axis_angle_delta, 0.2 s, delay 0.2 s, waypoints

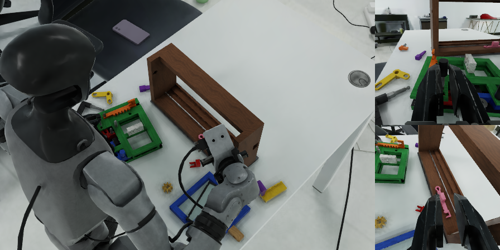R 267 -141 150, 43 78 -46, 90 -39 19, 16. L 148 150 72, 97 -23 4, -23 -97 0, 10. Camera -168 -475 1054, 40 38 -84, 69 -72 0

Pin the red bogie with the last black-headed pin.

right position: 0.1 0.0 -0.1; rotation: -0.26 0.88 0.40 0.3; gripper: 1.6
left position: -0.1 -0.1 -0.5; rotation: 0.11 -0.26 -0.96 0.6; gripper: 0.0
